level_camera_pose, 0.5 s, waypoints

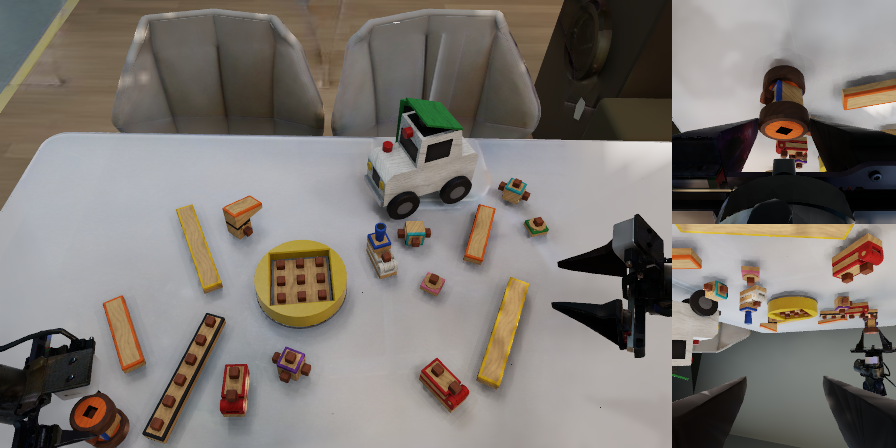R 285 525 341, -84 43 34, -38 -1 -93, 62. L -311 633 222, 51 86 11, -20 0 98, 52. Camera 702, 0 76 64, 100 0 0
R571631335416543534462499407062 L422658306551586511480500598052

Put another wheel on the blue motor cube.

R571631335416543534462499407063 L423655306551585510481500598011
